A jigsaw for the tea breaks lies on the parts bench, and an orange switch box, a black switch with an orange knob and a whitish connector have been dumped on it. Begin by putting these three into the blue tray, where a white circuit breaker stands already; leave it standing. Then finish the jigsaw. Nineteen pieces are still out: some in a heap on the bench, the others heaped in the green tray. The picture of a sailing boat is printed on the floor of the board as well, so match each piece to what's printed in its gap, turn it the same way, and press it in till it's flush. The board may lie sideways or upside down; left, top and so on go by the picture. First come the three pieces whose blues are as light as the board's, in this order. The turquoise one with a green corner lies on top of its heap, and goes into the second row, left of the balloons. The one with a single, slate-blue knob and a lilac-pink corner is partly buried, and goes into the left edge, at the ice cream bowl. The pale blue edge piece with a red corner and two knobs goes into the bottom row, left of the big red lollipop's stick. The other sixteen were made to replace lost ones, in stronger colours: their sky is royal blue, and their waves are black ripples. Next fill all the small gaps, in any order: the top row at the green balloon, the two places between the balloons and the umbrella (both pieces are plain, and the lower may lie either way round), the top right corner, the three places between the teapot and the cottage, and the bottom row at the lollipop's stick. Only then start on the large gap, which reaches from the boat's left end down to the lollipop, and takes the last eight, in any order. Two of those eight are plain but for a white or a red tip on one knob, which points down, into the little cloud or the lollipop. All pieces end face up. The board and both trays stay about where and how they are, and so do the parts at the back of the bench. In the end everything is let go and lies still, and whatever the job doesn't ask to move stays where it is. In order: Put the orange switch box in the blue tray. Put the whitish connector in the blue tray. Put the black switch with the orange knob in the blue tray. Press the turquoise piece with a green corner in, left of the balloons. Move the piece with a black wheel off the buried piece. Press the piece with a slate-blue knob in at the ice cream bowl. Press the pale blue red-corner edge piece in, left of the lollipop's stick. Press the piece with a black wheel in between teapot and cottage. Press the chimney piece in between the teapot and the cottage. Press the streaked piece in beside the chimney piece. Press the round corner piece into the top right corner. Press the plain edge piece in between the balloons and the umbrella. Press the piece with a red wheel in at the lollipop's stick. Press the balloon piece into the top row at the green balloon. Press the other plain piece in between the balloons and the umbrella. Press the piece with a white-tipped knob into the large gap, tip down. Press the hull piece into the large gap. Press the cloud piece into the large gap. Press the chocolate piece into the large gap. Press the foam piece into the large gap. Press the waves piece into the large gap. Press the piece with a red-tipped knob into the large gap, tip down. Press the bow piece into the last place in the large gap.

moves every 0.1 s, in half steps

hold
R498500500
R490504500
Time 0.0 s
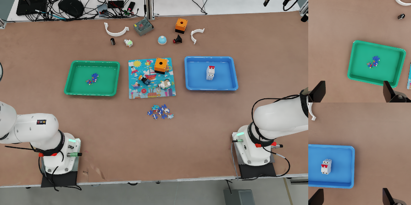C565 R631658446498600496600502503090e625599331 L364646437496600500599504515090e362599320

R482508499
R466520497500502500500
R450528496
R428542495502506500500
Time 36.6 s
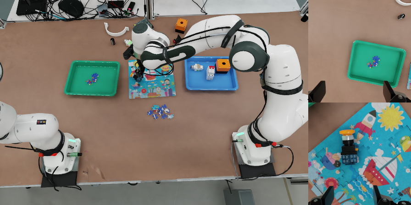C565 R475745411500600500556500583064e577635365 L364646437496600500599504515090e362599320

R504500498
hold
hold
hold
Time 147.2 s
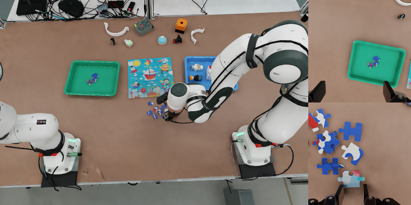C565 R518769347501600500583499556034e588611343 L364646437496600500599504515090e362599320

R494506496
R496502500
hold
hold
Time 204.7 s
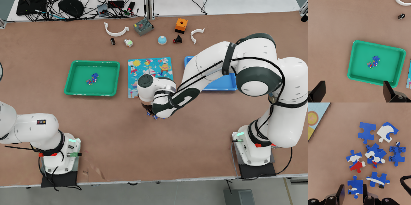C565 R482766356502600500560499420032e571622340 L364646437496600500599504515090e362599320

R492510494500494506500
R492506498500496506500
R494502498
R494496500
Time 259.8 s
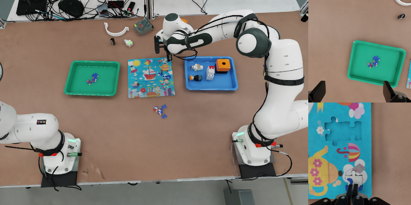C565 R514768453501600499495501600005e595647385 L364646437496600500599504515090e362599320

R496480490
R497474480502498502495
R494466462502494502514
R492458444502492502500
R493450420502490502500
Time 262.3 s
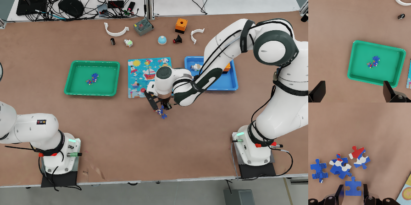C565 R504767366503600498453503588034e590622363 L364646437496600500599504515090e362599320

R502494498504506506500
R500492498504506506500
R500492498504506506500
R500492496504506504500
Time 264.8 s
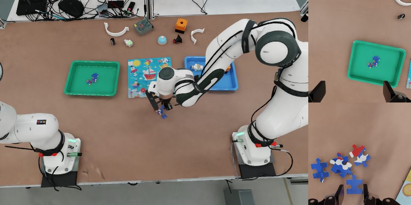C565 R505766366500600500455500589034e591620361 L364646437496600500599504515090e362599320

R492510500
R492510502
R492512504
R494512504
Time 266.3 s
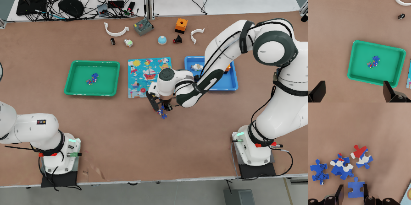C565 R505769365500600499455501589034e590622362 L364646437496600500599504515090e362599320

R494504504
R496504502
hold
hold
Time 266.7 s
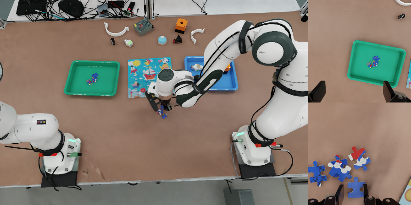C565 R504769366500600500455500589034e589622362 L364646437496600500599504515090e362599320

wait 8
R502500500
R502498500
R502490500
R502480500
R502482500
R502482498
R504482498
R504482498
R504480498
R504478498
R504480498
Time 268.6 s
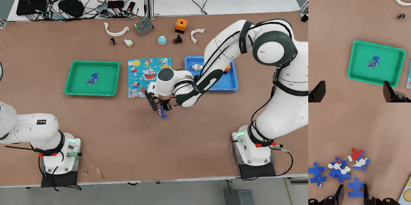C565 R504768366499600500455500589034e589622362 L364646437496600500599504515090e362599320

R506482500
R508486500
R508488500
R508488500
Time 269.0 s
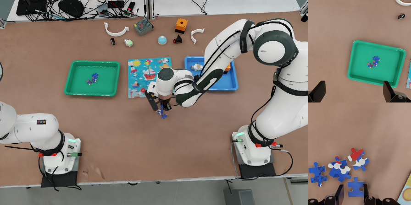C565 R504768366500600499455500589034e590622362 L364646437496600500599504515090e362599320

R506488500
R506488500
R506490500
R506492500
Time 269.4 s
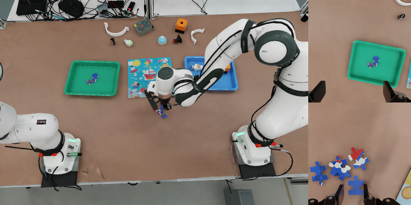C565 R504766366500600499455501590034e590621362 L364646437496600500599504515090e362599320

R506496498
R506500496
R506502496
R504504498
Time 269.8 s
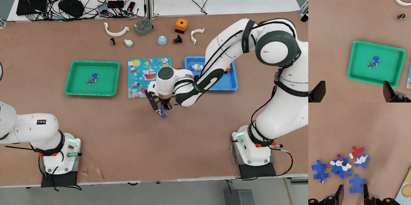C565 R504766366500600500455501589034e591620361 L364646437496600500599504515090e362599320

R500502500
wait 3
R494500506
R490500510
R490500508
R490500508
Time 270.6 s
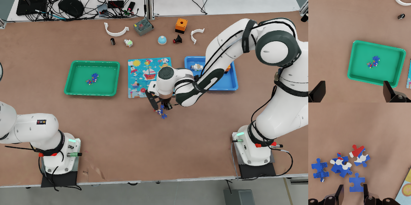C565 R505766366501600499455501589034e591620361 L364646437496600500599504515090e362599320

R490500506
R490500506
R490500506
R490502504
R494504502
R496504500
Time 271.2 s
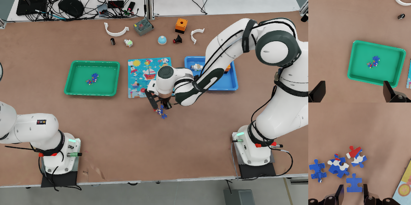C565 R504765367500600500455500589034e591620361 L364646437496600500599504515090e362599320

R498506498
R498506498
R498506498
R498506498
R496506498
R496504498
R496502498
hold
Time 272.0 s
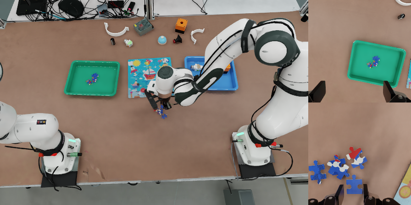C565 R503766367500600499455501589034e590621362 L364646437496600500599504515090e362599320

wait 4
R502502502
hold
R500506502
R498506500
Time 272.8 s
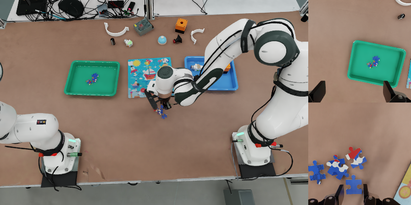C565 R503766367500600499455501589034e590621362 L364646437496600500599504515090e362599320

R498508500
R498510500
R498510500
R498510502
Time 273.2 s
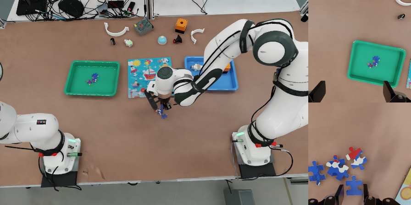C565 R504767367501600499455501589034e589622362 L364646437496600500599504515090e362599320

R498510502
R498510502
R498508502
R498508500
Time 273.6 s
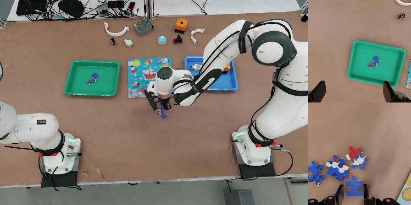C565 R504768367501600499455502589034e589622363 L364646437496600500599504515090e362599320

R496506502
R496506502
R496504502
R496504502
R496504502
R496504502
R496504502
R496502502
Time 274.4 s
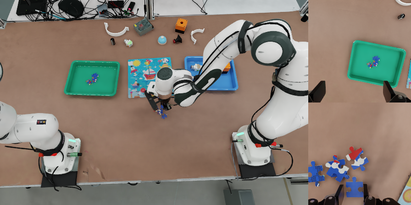C565 R504769366501600499455502589034e589623363 L364646437496600500599504515090e362599320

hold
hold
hold
hold
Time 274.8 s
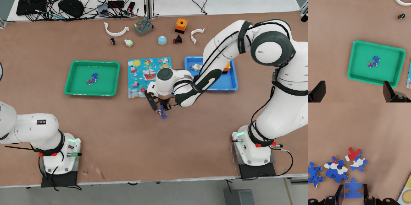C565 R503769367500600499455501589034e589623363 L364646437496600500599504515090e362599320

hold
hold
R502498500
R502498500500498500483
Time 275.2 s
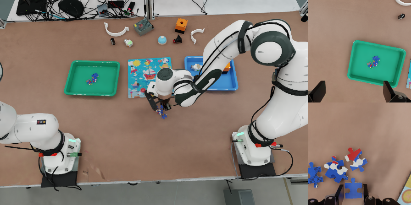C565 R503769367500600499455501589034e589623363 L364646437496600500599504515090e362599320

R502498500500498500483
R502496500500498500483
R502496500500498500491
R502490502500498500491
R502484502500498500491
R502474510500496500490
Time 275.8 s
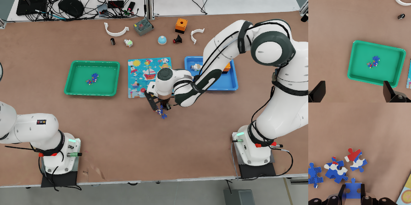C565 R503769367500600500455500589026e589623363 L364646437496600500599504515090e362599320

R501464516500492500490
R501456534500486498490
R502450546502482498490
R501450564500476496490
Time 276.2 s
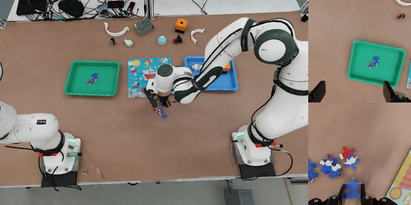C565 R502765371498600501449499586026e591622364 L364646437496600500599504515090e362599320

R499452574500472496490
R496458590498466496490
R492464598496460496490
R485474607494454496490
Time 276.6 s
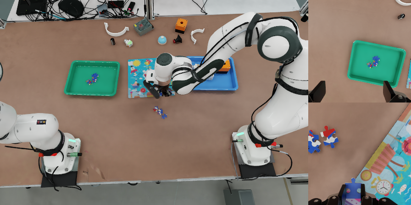C565 R501759387499600504435496576026e595622366 L364646437496600500599504515090e362599320

R479484613490450496490
R473494621488446497490
R468502627488444497490
R466508633488442497490
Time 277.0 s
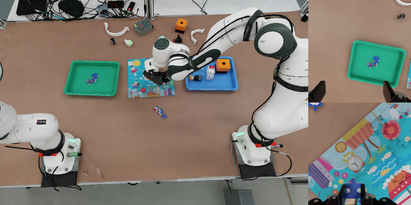C565 R499757406500600504417498555026e596628373 L364646437496600500599504515090e362599320

R466512637490442498490
R464518637492442500490
R466522637492444500490
R468526629492446498490
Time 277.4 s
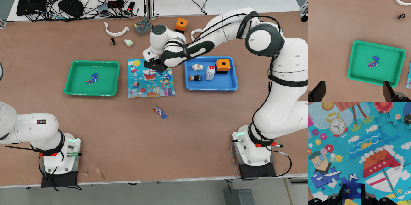C565 R496758425500600503406499533026e595638380 L364646437496600500599504515090e362599320

R471528623494450498490
R469528607494454498490
R470528593496458498490
R473526575496464498490
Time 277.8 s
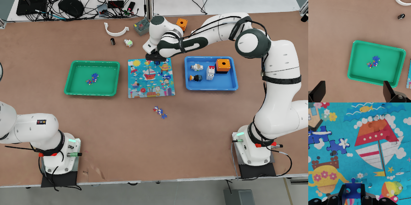C565 R494761444499600501400499508026e592652385 L364646437496600500599504515090e362599320

R475524561496470498490
R480518545496476498490
R485516533498482498490
R489510520498486498490
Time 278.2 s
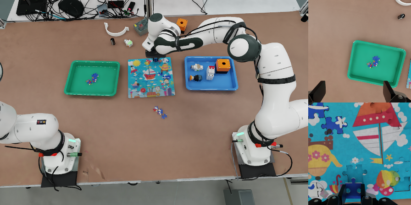C565 R492764452499600501400499499026e588660386 L364646437496600500599504515090e362599320

R494508510498490496490
R496502504496492496490
R498500502496492496490
R498498500496492498490
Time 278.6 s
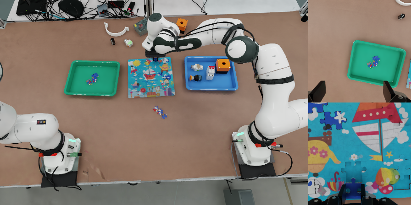C565 R491765453499600501400499497026e586662386 L364646437496600500599504515090e362599320

R498500498496494498490
R498500496496494498490
R498502496496494498490
R496500496498494498490
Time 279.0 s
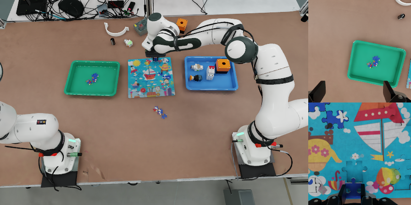C565 R491765453500600501400500496026e586663386 L364646437496600500599504515090e362599320

R496500496
R496500496
hold
hold
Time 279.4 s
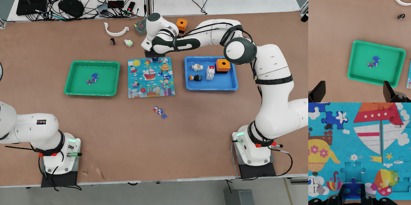C565 R491765453501600501400501494026e585663386 L364646437496600500599504515090e362599320

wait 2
R502502498
R502506496
R502510496
R502512494
R500512494498498502490
